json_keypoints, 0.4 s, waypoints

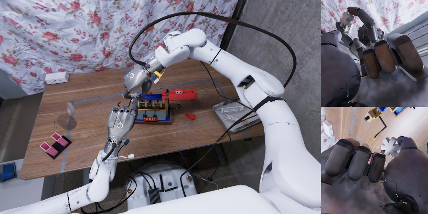R 502 64 310, 18 5 -98, -21 -97 -9, 30, tips -45 -136 236, -48 -182 242, -20 -140 138, -1 -142 133, 16 -150 128. L 447 73 326, 94 -16 -31, 31 -4 95, 26, tips -84 144 212, -83 182 217, -43 153 124, -25 150 119, -9 162 112. Camera 41 38 878, 56 -10 -83, -18 -98 0
{"right": {"points": [479.6, 58.0, 427.9, 506.9, 88.6, 312.3, 496.3, 39.5, 307.8], "thumb": [-45.4, -136.4, 236.3], "index": [-47.8, -181.6, 242.1], "middle": [-19.6, -139.8, 138.1], "ring": [-0.9, -141.5, 132.6], "little": [15.9, -149.6, 128.3]}, "left": {"points": [334.9, 92.4, 363.1, 454.5, 72.3, 348.1, 440.4, 74.0, 304.4], "thumb": [-84.2, 143.5, 212.4], "index": [-83.2, 182.4, 217.1], "middle": [-43.0, 152.8, 124.5], "ring": [-25.1, 150.2, 118.7], "little": [-8.7, 161.9, 111.6]}}

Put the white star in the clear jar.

{"right": {"points": [479.5, 58.1, 427.8, 503.7, 73.8, 310.9, 499.5, 54.3, 309.2], "thumb": [-45.8, -135.6, 236.5], "index": [-47.5, -181.0, 241.9], "middle": [-19.6, -139.9, 138.0], "ring": [-0.8, -141.4, 132.8]}, "left": {"points": [354.2, 90.5, 360.7, 474.0, 70.0, 346.4, 459.3, 71.0, 301.2], "thumb": [-84.3, 143.6, 212.4], "index": [-82.9, 181.8, 217.0]}}
